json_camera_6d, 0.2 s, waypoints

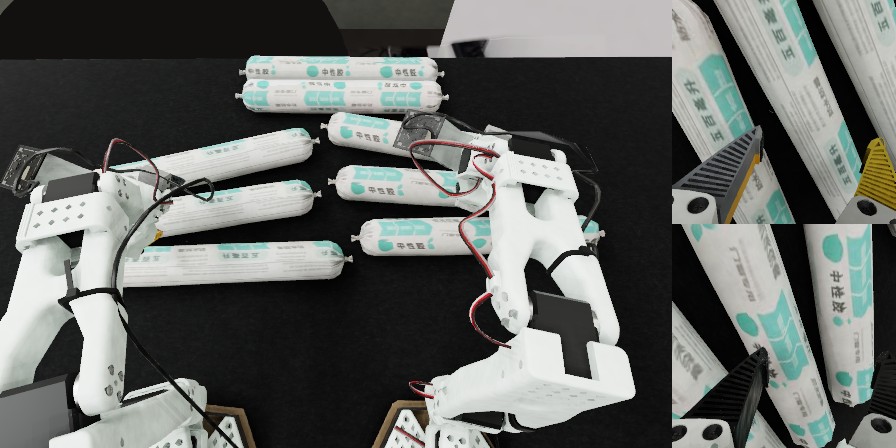R 159 -62 454, 6 -3 100, 35 -93 -5, 50. L -187 -9 419, -11 14 98, 34 -92 17, 50. Camera 455, 2 -43 -90
{"right": {"position": [0.159, -0.062, 0.454], "rotation": [-0.933, -0.356, 0.047, 0.354, -0.934, -0.045], "gripper": 0.050}, "left": {"position": [-0.187, -0.009, 0.419], "rotation": [-0.933, -0.355, -0.053, 0.342, -0.925, 0.168], "gripper": 0.050}}

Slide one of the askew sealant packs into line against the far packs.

{"right": {"position": [0.166, -0.077, 0.462], "rotation": [-0.966, -0.253, 0.057, 0.252, -0.967, -0.028], "gripper": 0.050}, "left": {"position": [-0.206, -0.037, 0.428], "rotation": [-0.992, -0.096, -0.079, 0.077, -0.974, 0.211], "gripper": 0.051}}
